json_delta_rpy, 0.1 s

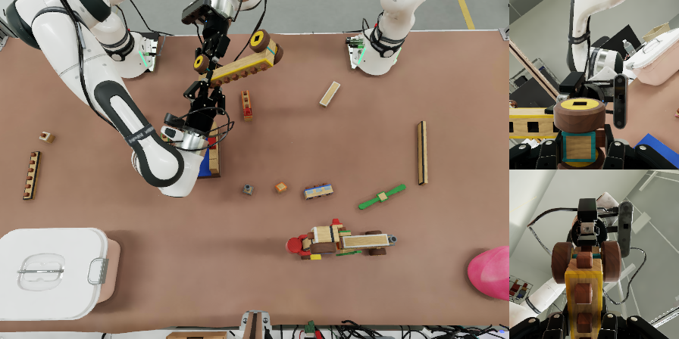R 317 -100 318, -90 32 30, 3 -63 78, 32. L 270 -129 297, 98 -15 -12, -19 -76 -61, 43. Camera 830 28 933, -35 -2 -94, 0 100 -2

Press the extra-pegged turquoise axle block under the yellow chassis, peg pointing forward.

{"right": {"grip": 0.00}, "left": {"position": {"x": -0.2, "y": -0.4, "z": -0.1}, "grip": 0.03}}
